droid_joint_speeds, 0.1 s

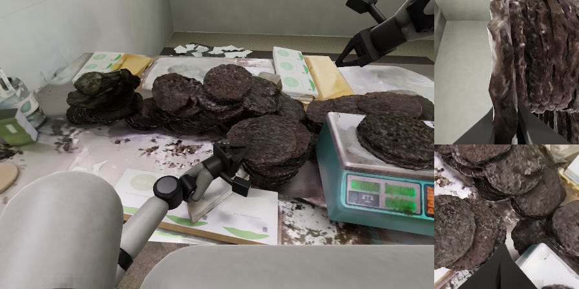R joints -44 64 -15 -113 61 68 -24, 575 -244 389, 52 37 -77, 58 -81 0, 0. L joints 12 34 -22 -119 -74 -27 3, 472 -23 185, 57 -82 1, 0 -1 -100, 13. Torso joints 549. Base. Camera 62 60 628, 70 0 -72, 0 -100 0

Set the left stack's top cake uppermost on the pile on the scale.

[0.00, 0.00, 0.00, 0.00, 0.00, 0.00, 0.00, 1.00, -0.02, 0.00, 0.00, 0.01, 0.01, -0.02, 0.00, 0.91, 0.000, 0.000, 0.000, 0.00]
